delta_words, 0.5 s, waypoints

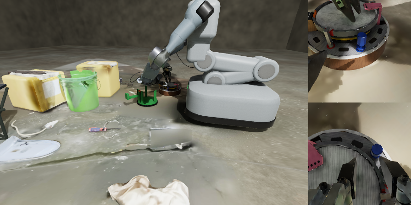R 152 466 1586, 23 90 -36, -83 -1 -55, 31. L 103 459 1490, 57 42 71, 78 0 -63, 100. Camera 603, 0 40 92, 100 0 0

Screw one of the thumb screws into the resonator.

R left 5 up 7 near 16 tipaway 9 ccw 41 tipleft 12 open 1 L right 0 tipaway 0 open 1
